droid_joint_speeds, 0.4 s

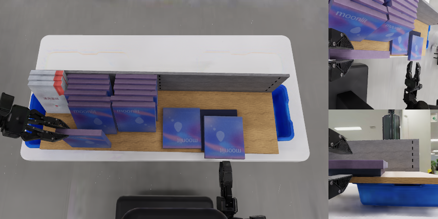R joints 21 -44 65 -116 -142 -63 63, 242 -209 121, 100 -2 1, 1 0 -100, 39. L joints 9 105 -21 -101 58 -21 -65, 318 319 271, -8 -76 -64, -99 0 11, 19. Camera 165 3 1002, 30 1 -95, 2 -100 0

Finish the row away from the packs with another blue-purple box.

[-0.09, 0.00, 0.00, 0.00, 0.00, 0.00, -0.09, 0.63, 0.00, 0.00, 0.00, 0.00, 0.00, 0.00, 0.00, 1.00]
